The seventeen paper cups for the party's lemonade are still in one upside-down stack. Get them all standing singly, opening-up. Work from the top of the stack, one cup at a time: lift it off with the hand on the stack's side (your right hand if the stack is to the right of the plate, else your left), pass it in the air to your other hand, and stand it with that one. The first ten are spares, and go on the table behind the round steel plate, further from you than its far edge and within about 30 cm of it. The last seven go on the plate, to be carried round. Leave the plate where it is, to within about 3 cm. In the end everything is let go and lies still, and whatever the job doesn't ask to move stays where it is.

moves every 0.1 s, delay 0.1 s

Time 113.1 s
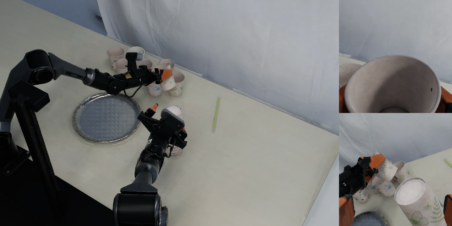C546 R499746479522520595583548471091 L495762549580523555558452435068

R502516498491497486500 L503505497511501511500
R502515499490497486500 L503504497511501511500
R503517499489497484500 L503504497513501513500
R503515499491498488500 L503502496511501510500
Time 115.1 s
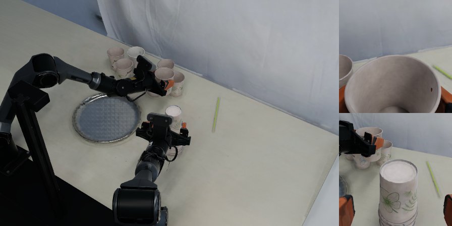C546 R500754478522531593597500477091 L496768548572532561564500424068

R500498500 L500504500
R500497501 L501508501
R502497508 L502520502
R504496515 L503531502499501501500
R507498527 L503536502
R509500537 L503537503
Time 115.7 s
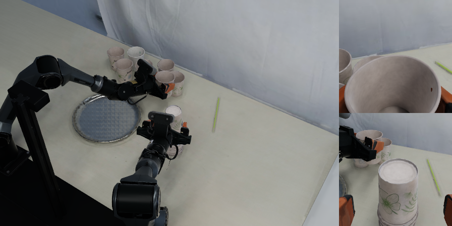C546 R500755480522533592597500477091 L497774548572532561565500424068

R507498532503500499500 L502527502
R507498530504500499500 L502524502
R508498531504500499500 L501522502
R507498527504500499491 L501519502
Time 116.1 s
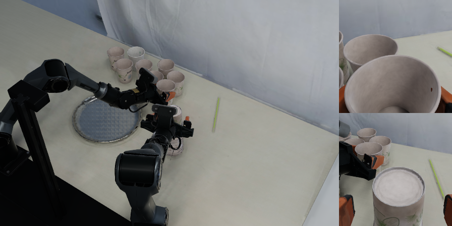C546 R503759490522535591597500476091 L498784548572533560564500423068

R505496521504500499491 L501516501
R503494513504500499485 L500509501
R502492508504500499489 L500504501
R501492505503500499472 L501502501500500500514
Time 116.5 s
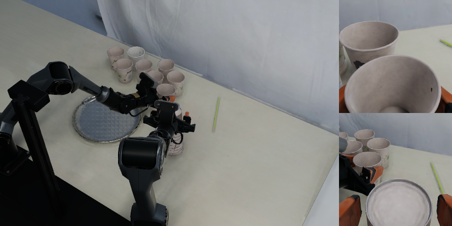C546 R504761496522535591597500476075 L498788549572533560564500423068

R501491504503499499476 L500502501500500500510
R501492504503499499489 L500502501500500501505
R501493503503500499493 L500502501
R500493503502500499493 L500502500
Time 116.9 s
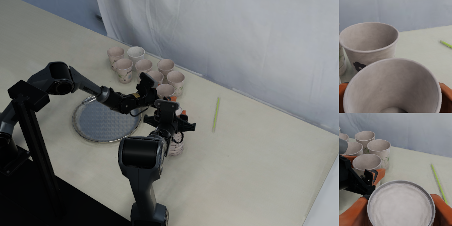C546 R504760496522534592597500477056 L498788549572533561564500423078

R500495502502500499493 L499502500
R500488501 L494500496
R500482500 L489498492
R500470500 L482494486499500500507
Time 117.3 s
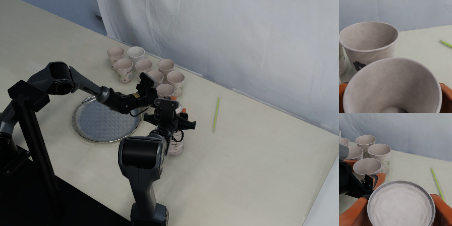C546 R504758497522532592597500477056 L497788549572534561564500423078

R500462498 L479488483500500499507
R500461497 L480485481
R500460498499501503490 L485475484499501497512
R499460499500501505504 L489468488497501495512
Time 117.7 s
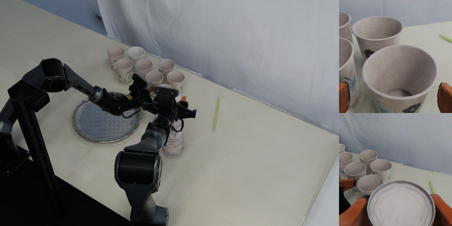C546 R504745498522530593597500477056 L491786544572534561565500424087

R498472504502502510500 L490460493493500491506
R496484509504502514500 L489458495489500489500
R496495509503502514500 L490467496490500490500
R494501510504502515490 L487469499489500490500
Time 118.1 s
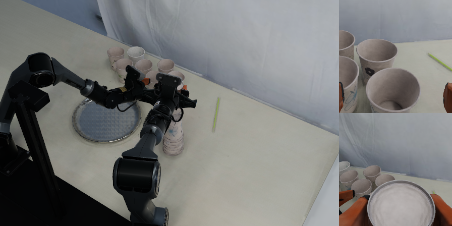C546 R504734500522528594596511474056 L488772542575530559564488424096

R494504511504502516504 L483468499488500489500
R494503510504501514500 L484473499489500491500
R494502511505501515500 L484469497488500490500
R493505512505502516490 L484467494487500489500
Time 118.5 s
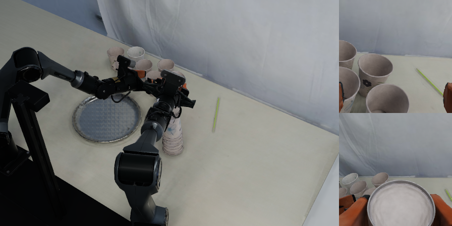C546 R504734504521525594592527472056 L484761542578527556562471427096

R493506511504502515504 L485472494489500490500
R493509511504502516500 L486470491488500489500
R494510512504502518500 L486469488487500488500
R494511509503501515490 L489476489489500490500
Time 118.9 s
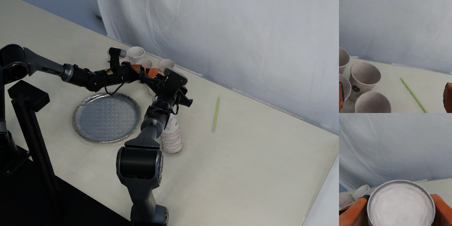C546 R503733508521520596585544472056 L481750540581523553557455432096

R493510511503501516504 L489477487488500489500
R493509513504502518500 L489477483487500488500
R493508515506502520500 L488480478484500486500
R493506515507503522500 L489484475484500484500
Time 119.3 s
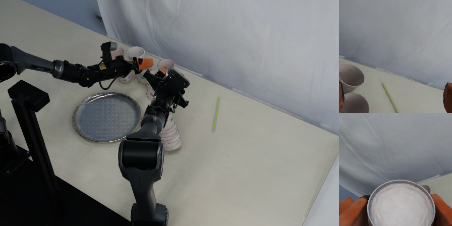C546 R502734511520519596577558473056 L478742538583519552552440439096

R494503516509504522500 L491492475483500483500
R494500516509504522490 L492496476483499483500
R495499516509504522504 L494498479483499482500
R495500515509504522500 L495498481484499482500
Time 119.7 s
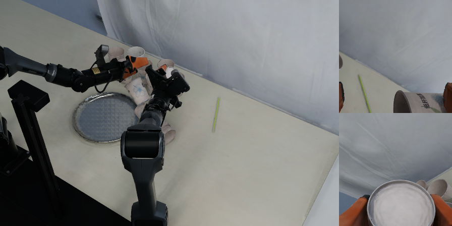C546 R500736517520515597559577476056 L475738530586513550539422451096

R495500514509504522500 L495498484484499482500
R496500512509504521500 L496499486484499482500
R497500507506503515500 L497500491489499488500
R497500506507502515500 L497501492489499488500
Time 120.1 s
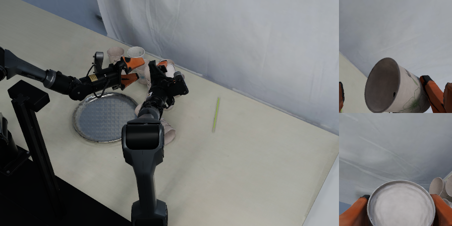C546 R499736522522511597538591481056 L474737524587504549523408467096

R497500506507503517500 L497504492487499487500
R497500505506502514500 L498505494489499490500
R497500505506502515500 L498505495488499489500
R497500505507502517490 L497505494488499488500
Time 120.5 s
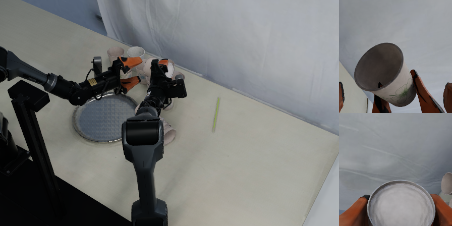C546 R498737524524507597519597488056 L474736522586496550508402480096

R497500505507503517490 L497505494488499488500
R497500505506503514504 L497505494489499490500
R498500503503501509500 L498505496493499494500
R498500501501500504500 L498506498496500498500
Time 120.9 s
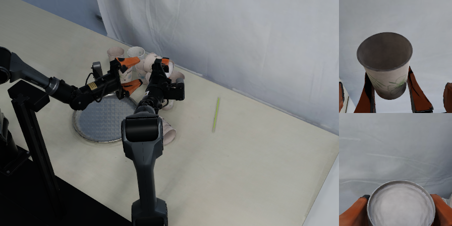C546 R497736525527504596503600495056 L474736520585491552495400492096

R498500500 L498506499
R498501500 L498506499
R498501500 L498506499
R498501500 L498506499
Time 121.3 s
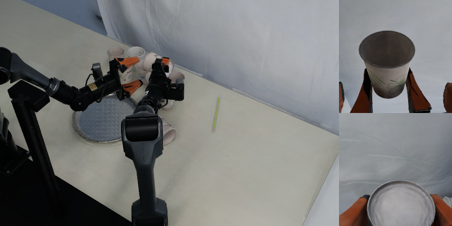C546 R497736526527504596501600496056 L474736520585491552493400494096

R498501500 L498504499
R498501500 L499502499
R498501500
hold
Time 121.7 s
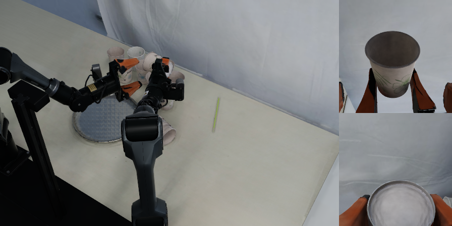C546 R497736526527504596501600496056 L474737520585492552494400495096

hold
L506499504
L511499509
L523498517
L531496524
L527497521
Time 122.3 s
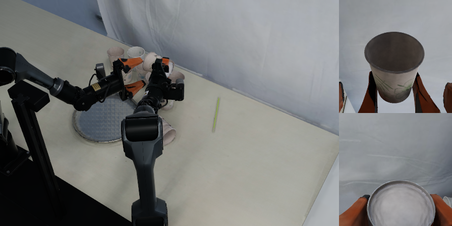C546 R497736526527504596501600496056 L478738523585492552494400495096

L525497519500500500500
L526496518
L522496515500500500487
L516496512500500500487
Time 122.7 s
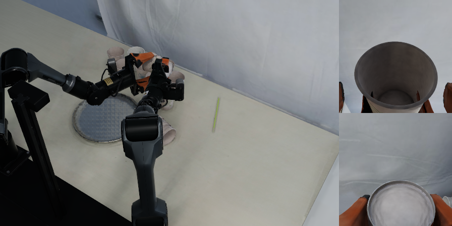C546 R497737526527504596501600495056 L486737528585492552493400495093

L509497507501500500471
L505497505501500500477
L503497504501500500490
L502498504500500500495
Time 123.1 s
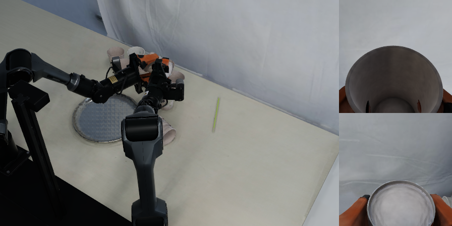C546 R497737526527505596501600495056 L489737530585491552493400495066

L502498504500500500495
L502498504501500501495
R500499499501500500537 L502498503501500500505
R499499499501500500537 L500498504
R498500491499499498524 L494497507502499502500
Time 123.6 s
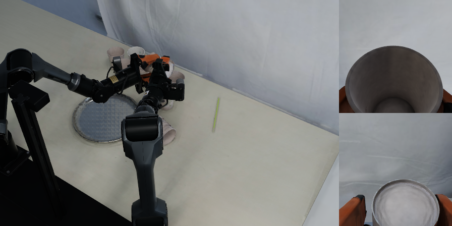C546 R497737526527504596500600495077 L490738531585492552494400495066

R500500483498499496505 L490497507503500504500
R501501471496499490500 L482499514507500509500
R501502462493498485500 L474501520510501514500
R500503469493498487500 L478503517509501512500
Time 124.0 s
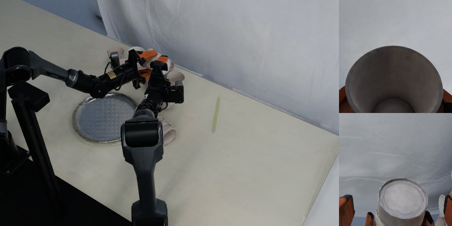C546 R497736520525504597507600494091 L486736535585494552499400490066

R501504467493497486500 L480505519509501513500
R503505463492497484500 L480508522510501515500
R504506467492498486500 L483508519509501514500
R506506466492498485500 L483514520509501514500
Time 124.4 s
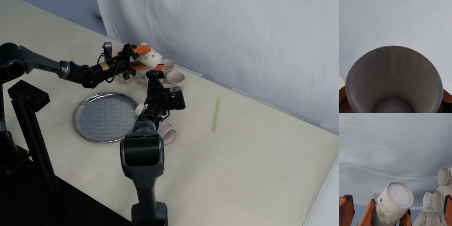C546 R496735508522507597523597488091 L480737544586501552513403480066

R507506462491498484500 L483520520510501515500
R507506467492498486500 L485520516508501513500
R506509466492497485500 L486526516509501514500
R506511462491497483500 L487533517510501516500
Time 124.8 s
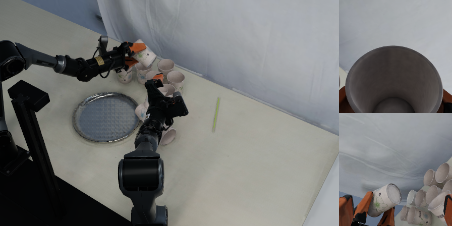C546 R497735497520510597538591483091 L474741552585507552526408470066

R505511469492498486500 L489530513508501514500
R505518473491498485500 L489530513509501516500
R505524474491497483500 L489530514510501517500
R505529477489497480500 L488531515512501520500
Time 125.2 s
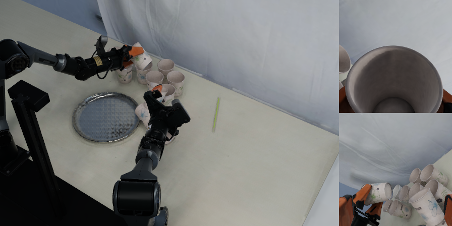C546 R499737487519514597553582478091 L471749558584514553539417460066

R504531481489496479500 L489530514513501520500
R503529487489496479500 L491526511514501520500
R503527490490496479500 L493522509514501520500
R503523492490496478500 L495518507514501520500
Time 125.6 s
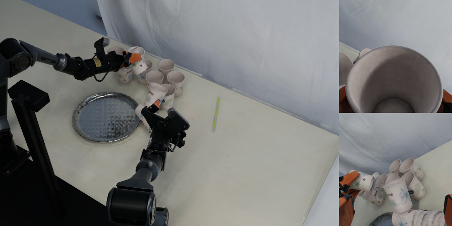C546 R499746481517521596572564473091 L467758563580525554556435448066

R504520494490497478500 L496516507513500519500
R503518496490497478500 L496514506513500519500
R503518497490497479500 L497513504512500518500
R503516497492498487500 L498509502508500512500
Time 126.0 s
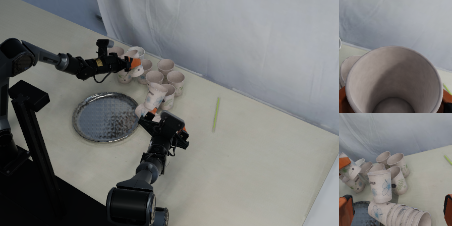C546 R499749479518524595586544473091 L465763566575533558566455440066

R503516497491498487500 L500508499509501512500
R502517497490498485500 L501508498510501514500
R502515498492499488500 L502505497508501511500
R503514498491499487500 L502506497508500513500
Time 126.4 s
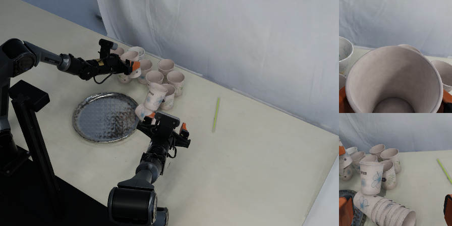C546 R499752479519527594594523474091 L464766567569538562572477434066

R503514498491498485500 L501506497509500514500
R502513498491498485500 L501507497509500514500
R502512499492498487500 L501507496507500512500
R502510499494500493500 L502505496504500507500
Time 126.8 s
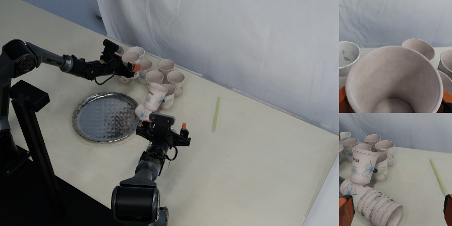C546 R500755478521531593597505476091 L464767567563541566573495432066

R502507500496500497500 L502503496501500503500
R502505500 L502502496
R502504500 L502501496
R501504500 L502501495
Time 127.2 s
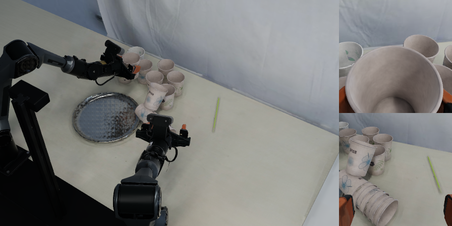C546 R499757478521534592598499478091 L464768567561542567573501432066

R502504500 L502501495
R502503500 L502501496
R502502500 L501500498
hold
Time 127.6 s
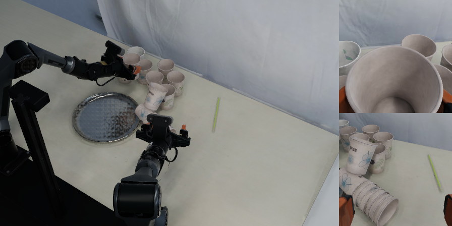C546 R499757478521535591598499478091 L465768567562542567573500432066

hold
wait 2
L500507500
R500500501 L500514500501500499500
L501528501502500498500
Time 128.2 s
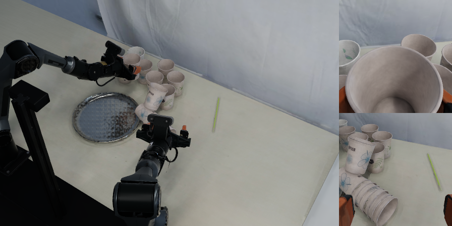C546 R500758478522535591597499477091 L465769567562542567574499432066

L501539501503500498500
L501536501
L501535500502501499500
L502533500502501498500
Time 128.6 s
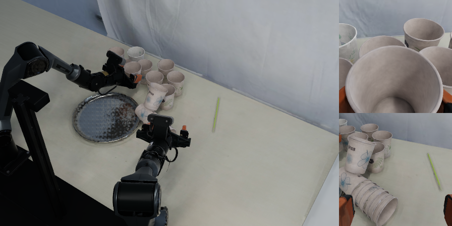C546 R500758478522535591597499477091 L465780567562540568574500433066

L501527500502501498500
L500522499
L500512499
L500505499
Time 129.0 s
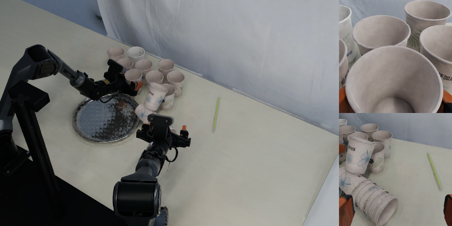C546 R500758478522535591597499477091 L465789568562539568574500433066

L500502499501501500514
L499501499501501500514
L499501499501501500508
L499502499
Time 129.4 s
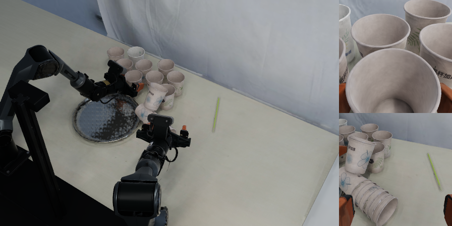C546 R500758478522535591597499477091 L466789567563538568574500432079

L499502499
L499502500
L495498495
L491495490
